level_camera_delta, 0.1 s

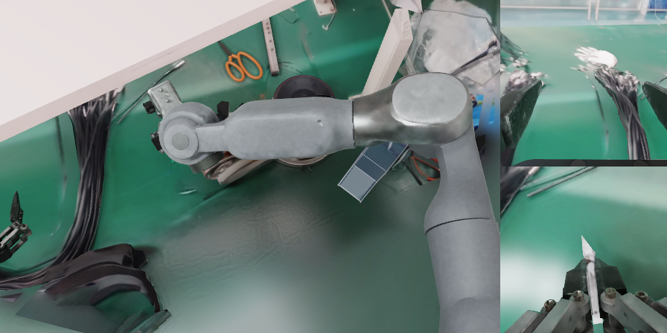R -164 1108 470, -25 89 38, 83 0 55, 10. L -429 938 282, -11 28 95, 99 -2 12, 88. Camera 1174, 0 94 34, 100 0 0

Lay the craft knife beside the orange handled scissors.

R525513559502497501490
